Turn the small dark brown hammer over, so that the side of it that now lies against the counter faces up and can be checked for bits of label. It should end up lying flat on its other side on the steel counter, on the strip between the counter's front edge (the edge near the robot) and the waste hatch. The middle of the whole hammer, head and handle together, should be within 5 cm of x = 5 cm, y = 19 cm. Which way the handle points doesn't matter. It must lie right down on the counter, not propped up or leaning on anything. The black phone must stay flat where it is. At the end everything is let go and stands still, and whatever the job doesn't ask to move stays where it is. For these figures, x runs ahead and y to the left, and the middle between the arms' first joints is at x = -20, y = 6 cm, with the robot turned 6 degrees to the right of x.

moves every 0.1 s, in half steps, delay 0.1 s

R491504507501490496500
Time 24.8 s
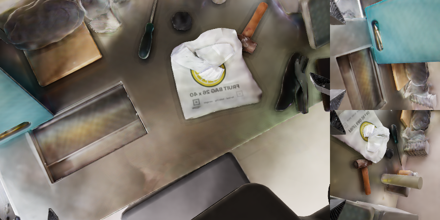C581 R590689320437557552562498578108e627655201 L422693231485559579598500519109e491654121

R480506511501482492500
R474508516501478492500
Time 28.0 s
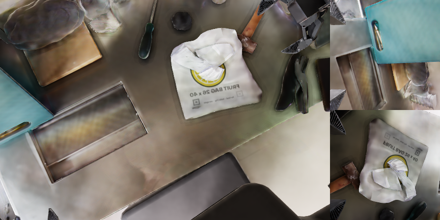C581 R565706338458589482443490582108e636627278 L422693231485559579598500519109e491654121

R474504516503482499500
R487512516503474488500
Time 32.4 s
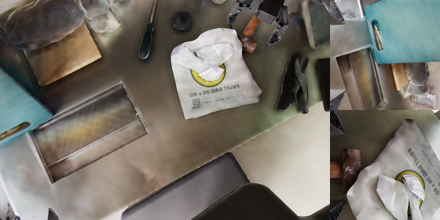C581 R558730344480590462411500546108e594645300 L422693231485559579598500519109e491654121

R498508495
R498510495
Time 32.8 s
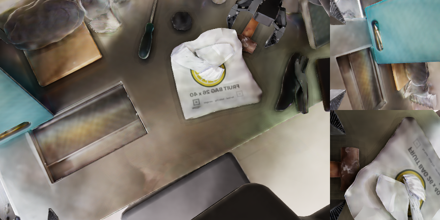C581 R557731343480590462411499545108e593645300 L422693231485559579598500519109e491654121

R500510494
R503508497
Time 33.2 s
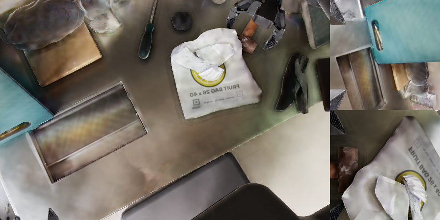C581 R557733342480590462411500545108e593646300 L422693231485559579598500519109e491654121

hold
hold
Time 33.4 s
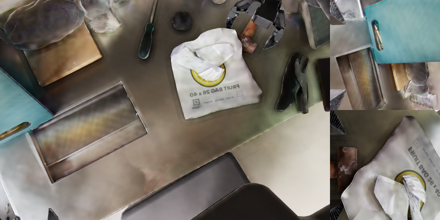C581 R557733342480590462411500545108e593646300 L422693231485559579598500519109e491654121

hold
R500500500500500500460
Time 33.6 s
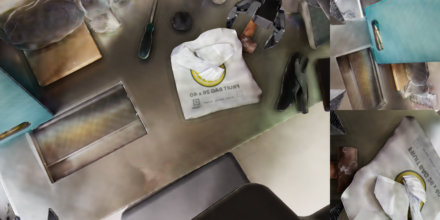C581 R557733342480590462411500545108e594646300 L422693231485559579598500519109e491654121

R500500500500500500460
R500500500500500500460
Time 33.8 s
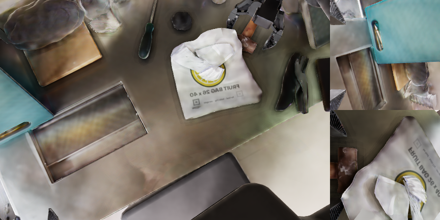C581 R557733342480590462411500545095e594646300 L422693231485559579598500519109e491654121

R500500500500500500460
R498500499500500500460
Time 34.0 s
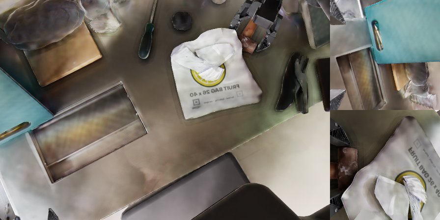C581 R557733342480590462411500545078e594646300 L422693231485559579598500519109e491654121

R498500499500500500460
R500500500500500500460
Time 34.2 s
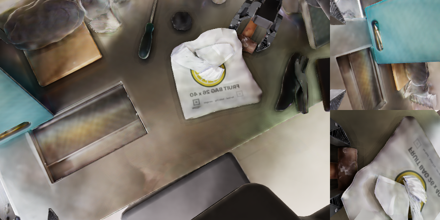C581 R557733342480590462411500545078e594646300 L422693231485559579598500519109e491654121

R504496510508498497490
R511494522516496493490
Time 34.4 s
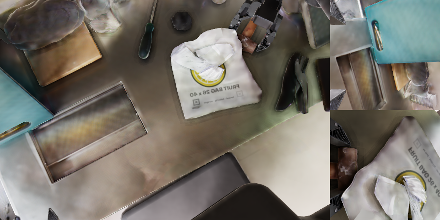C581 R557733343481591463411500545078e595645300 L422693231485559579598500519109e491654121

R512494518514496493490
R510490517516496491490
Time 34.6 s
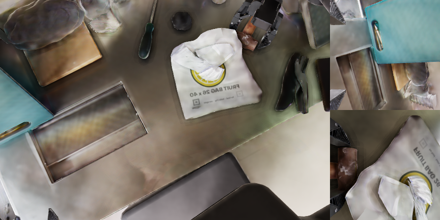C581 R558732345484593467410500544078e599644299 L422693231485559579598500519109e491654121

R509486521523494490490
R511480520528492490490
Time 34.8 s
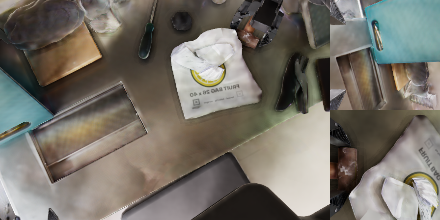C581 R559732347488596474410500543078e604643298 L422693231485559579598500519109e491654121

R510476519529492488490
R506470513526492489490
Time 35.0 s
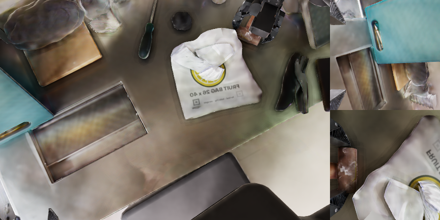C581 R561731349493598483409501541078e610640296 L422693231485559579598500519109e491654121

R503466510525494491490
R501474507517496494490
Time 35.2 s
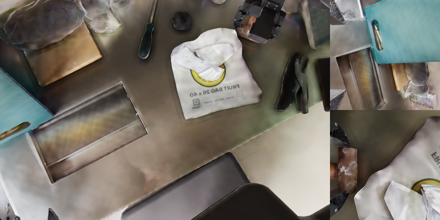C581 R562728350498600492408501539078e615638294 L422693231485559579598500519109e491654121

R499474502510496497490
R499470504510498497490
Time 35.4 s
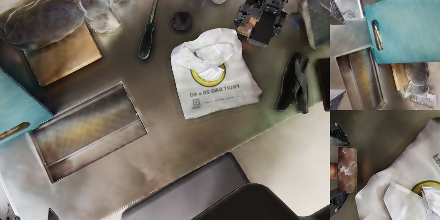C581 R562726350500600497407501537078e618636293 L422693231485559579598500519109e491654121

R502464505510500496490
R502470505507500499490
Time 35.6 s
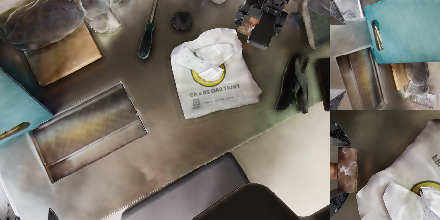C581 R562724350501600500407501537078e619635292 L422693231485559579598500519109e491654121

R501470503
R501466503
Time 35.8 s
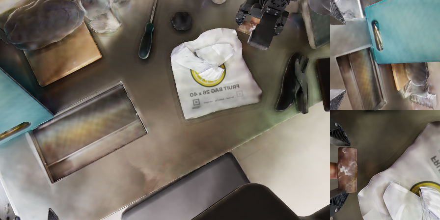C581 R562721349502600502407501536078e621633292 L422693231485559579598500519109e491654121

R499464502
R497464503
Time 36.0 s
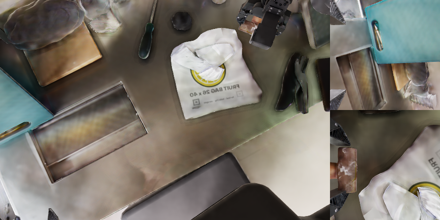C581 R562719349502600501407501536078e622632291 L422693231485559579598500519109e491654121

R497462503
R497462503
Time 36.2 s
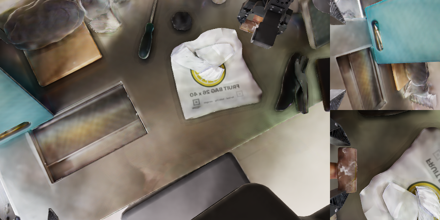C581 R562716348502600501407501536078e622631291 L422693231485559579598500519109e491654121

R499460504
R499462504
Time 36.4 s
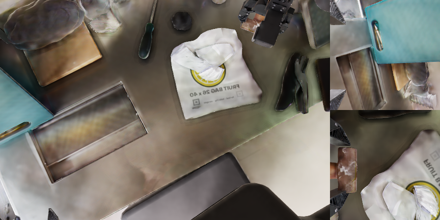C581 R562713348502600501407501536078e623630291 L422693231485559579598500519109e491654121

R498474506
R497486507
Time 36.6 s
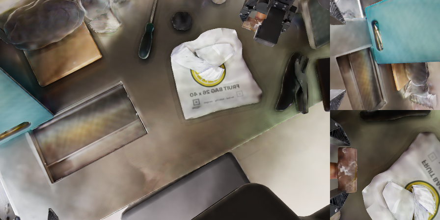C581 R562711347502600502407501536078e624629291 L422693231485559579598500519109e491654121

R498490506
R498490506
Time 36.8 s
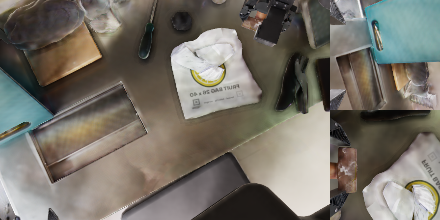C581 R562711347502600502407501536078e624629291 L422693231485559579598500519109e491654121

R498490506
R498490506
R498492506
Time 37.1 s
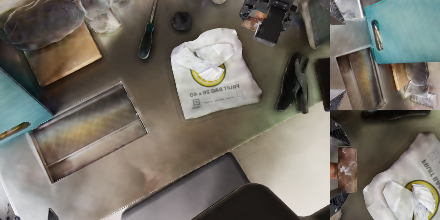C581 R562710348502600502407501537078e624629291 L422693231485559579598500519109e491654121

R499496502
hold
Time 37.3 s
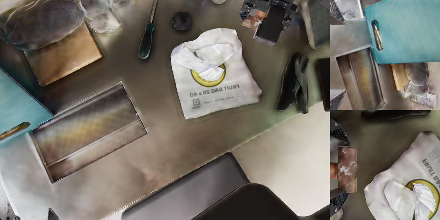C581 R562710348501600502407500537078e624629291 L422693231485559579598500519109e491654121

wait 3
R491502494497500501490e497504501
R463508479492500510490e492512503
